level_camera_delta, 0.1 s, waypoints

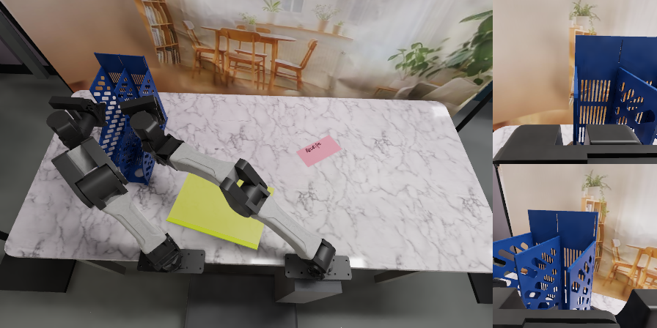R -318 702 609, -32 1 95, 95 0 32, 42. L -477 721 631, 8 2 100, 100 -2 -8, 2. Camera 894, 1 87 49, 100 -1 0

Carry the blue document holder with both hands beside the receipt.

R494516504499499499501 L500500500501501500498
